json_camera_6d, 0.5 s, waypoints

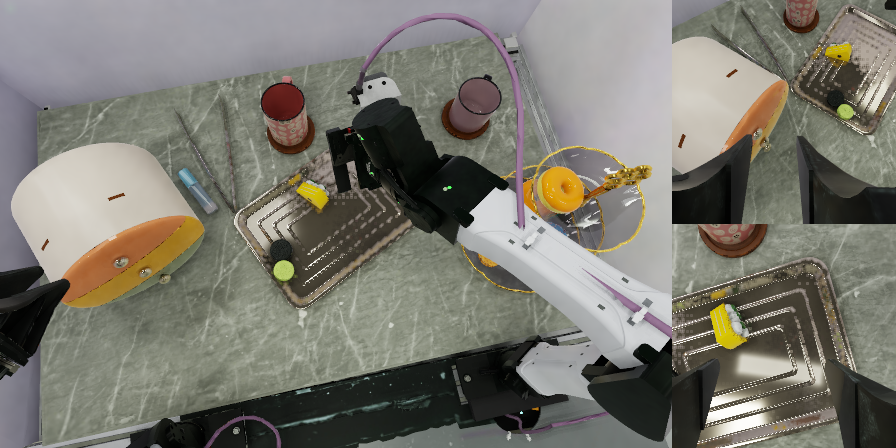R 44 -110 624, -31 -48 82, 93 -33 15, 81. L -305 59 384, 32 -71 62, 93 35 -9, 34. Camera 761, 0 -26 -97
{"right": {"position": [0.044, -0.110, 0.624], "rotation": [-0.196, -0.811, -0.551, 0.932, -0.330, 0.153], "gripper": 0.081}, "left": {"position": [-0.305, 0.059, 0.384], "rotation": [0.150, -0.613, -0.775, 0.934, 0.346, -0.092], "gripper": 0.034}}

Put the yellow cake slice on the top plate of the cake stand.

{"right": {"position": [-0.047, -0.087, 0.713], "rotation": [-0.466, -0.532, -0.707, 0.585, -0.785, 0.205], "gripper": 0.081}, "left": {"position": [-0.305, 0.059, 0.384], "rotation": [0.152, -0.613, -0.775, 0.934, 0.346, -0.091], "gripper": 0.034}}
